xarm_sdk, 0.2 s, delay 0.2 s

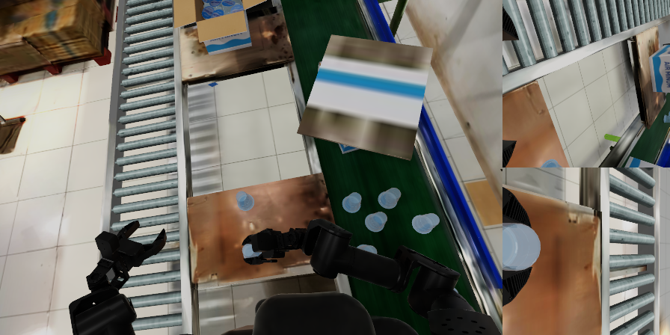R 261 163 74, -3 79 -61, 100 4 -1, 42. L 368 443 185, 76 -31 -56, -37 -93 1, 94. Camera 160 -2 1032, 38 12 -92, -9 -98 -16
right.set_servo_cartesian([261.0, 162.8, 73.5, -179.5, -52.2, 91.8])
right.set_gripper_position(374)
left.set_servo_cartesian([367.8, 442.9, 185.1, 178.7, -55.8, -20.7])
left.set_gripper_position(850)

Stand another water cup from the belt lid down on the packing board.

right.set_servo_cartesian([261.6, 162.6, 53.8, -179.7, -52.2, 92.0])
right.set_gripper_position(209)
